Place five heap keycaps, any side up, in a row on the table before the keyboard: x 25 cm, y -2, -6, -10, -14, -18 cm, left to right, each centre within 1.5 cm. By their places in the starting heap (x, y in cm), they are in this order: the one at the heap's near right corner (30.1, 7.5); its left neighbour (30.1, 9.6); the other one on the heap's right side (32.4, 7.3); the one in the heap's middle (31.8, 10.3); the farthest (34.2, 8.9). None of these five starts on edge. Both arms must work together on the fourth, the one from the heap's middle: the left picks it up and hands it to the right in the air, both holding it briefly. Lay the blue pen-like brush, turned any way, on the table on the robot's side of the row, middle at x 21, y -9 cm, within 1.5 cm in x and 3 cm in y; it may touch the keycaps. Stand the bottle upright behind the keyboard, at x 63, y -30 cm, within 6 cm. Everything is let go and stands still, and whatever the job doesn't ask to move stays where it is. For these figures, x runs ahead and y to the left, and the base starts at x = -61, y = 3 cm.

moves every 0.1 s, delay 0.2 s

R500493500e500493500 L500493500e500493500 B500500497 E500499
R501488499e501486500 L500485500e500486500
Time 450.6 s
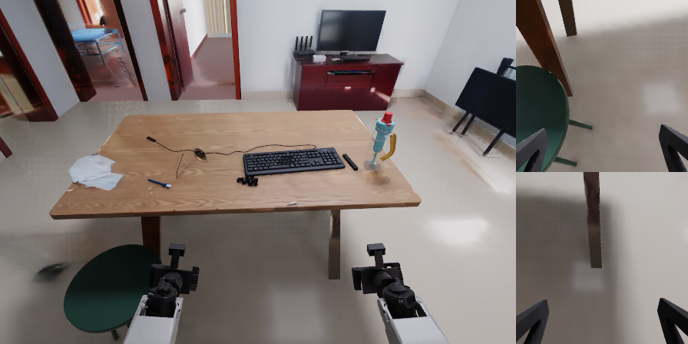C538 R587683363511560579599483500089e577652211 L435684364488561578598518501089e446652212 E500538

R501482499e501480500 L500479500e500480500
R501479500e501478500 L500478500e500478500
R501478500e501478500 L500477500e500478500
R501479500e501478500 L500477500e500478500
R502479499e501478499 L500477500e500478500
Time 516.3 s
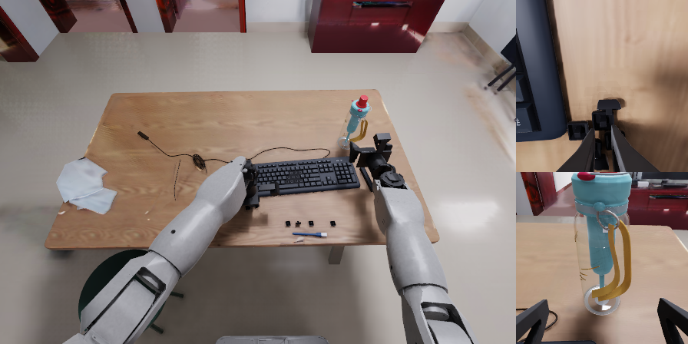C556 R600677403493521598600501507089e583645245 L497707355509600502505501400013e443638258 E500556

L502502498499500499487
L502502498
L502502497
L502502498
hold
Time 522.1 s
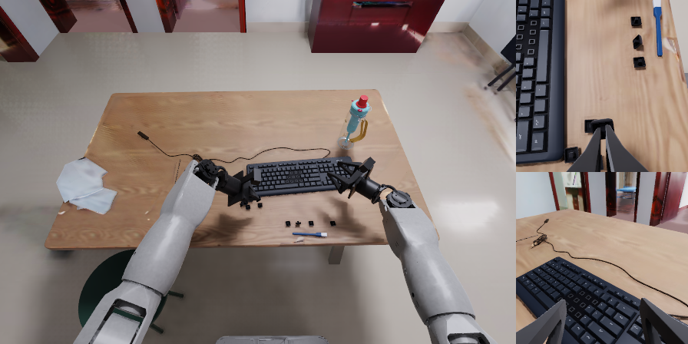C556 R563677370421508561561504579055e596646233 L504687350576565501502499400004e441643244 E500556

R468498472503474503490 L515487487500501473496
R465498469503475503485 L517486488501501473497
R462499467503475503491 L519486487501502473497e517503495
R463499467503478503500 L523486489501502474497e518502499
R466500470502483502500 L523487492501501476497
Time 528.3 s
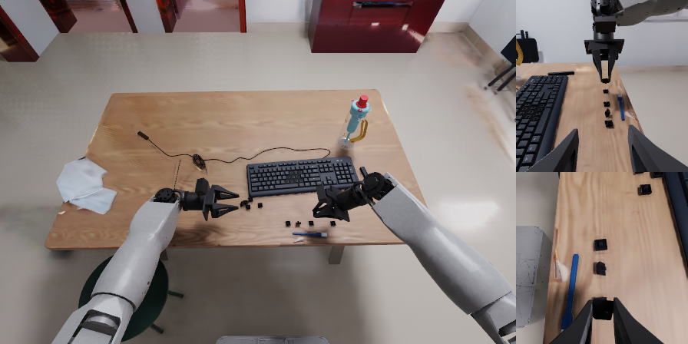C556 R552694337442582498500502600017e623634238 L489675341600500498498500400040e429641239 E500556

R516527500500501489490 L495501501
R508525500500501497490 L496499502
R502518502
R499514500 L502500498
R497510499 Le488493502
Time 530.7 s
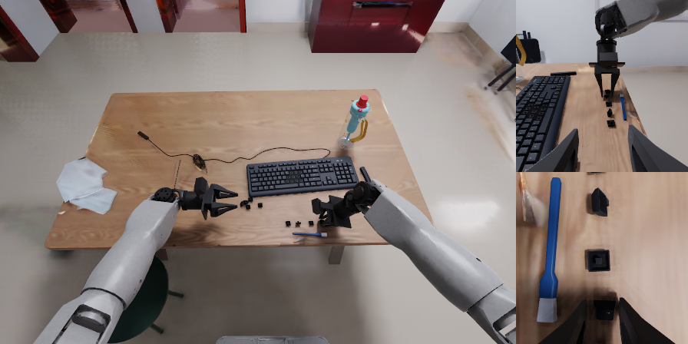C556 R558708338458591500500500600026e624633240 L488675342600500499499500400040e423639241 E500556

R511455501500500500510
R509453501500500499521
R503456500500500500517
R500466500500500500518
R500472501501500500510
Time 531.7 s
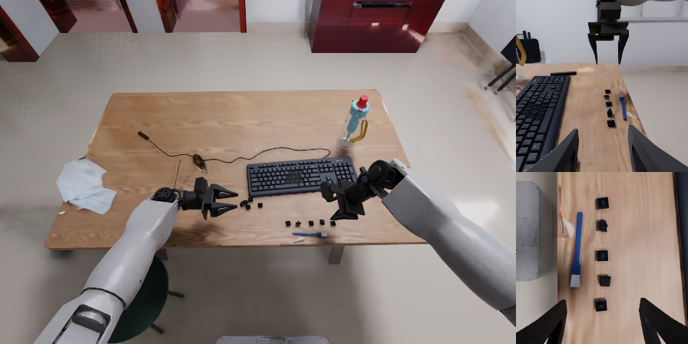C556 R560683337457591500500500600059e632628241 L488675342600500499499500400040e423639241 E500556

hold
hold
hold
hold
hold
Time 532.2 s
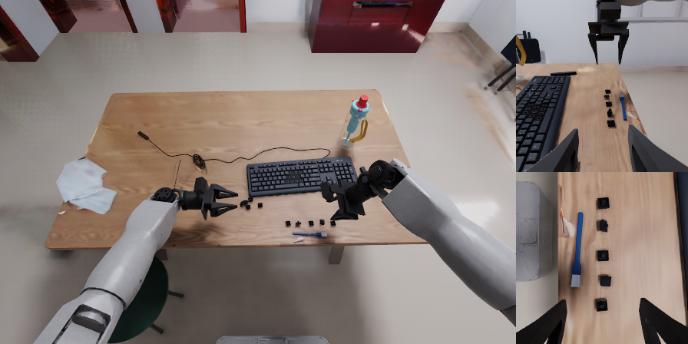C556 R560683337457590499500501600059e632628241 L488675342600500499499500400040e423639241 E500556

hold
hold
hold
hold
hold
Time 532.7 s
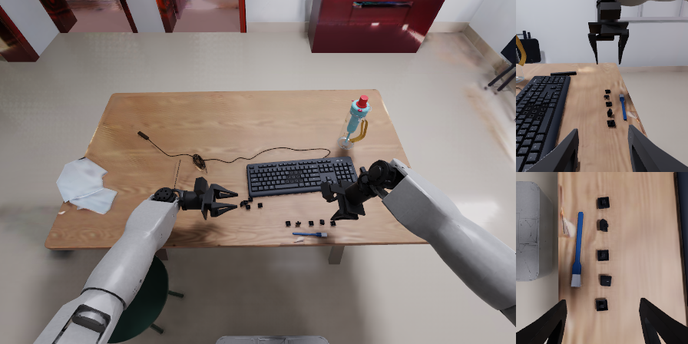C556 R560683337457590499500501600059e632628241 L488675342600500499499500400040e423639241 E500556

done
